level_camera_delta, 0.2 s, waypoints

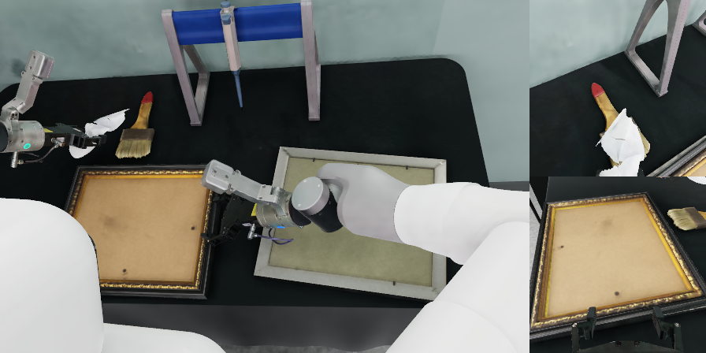R -210 801 394, -82 53 22, 26 0 96, 69. L -482 764 591, 36 77 53, 85 -5 -52, 41. Camera 875, -12 85 51, 99 14 0

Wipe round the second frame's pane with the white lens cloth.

R500499500500500500499 L477507516499497500493
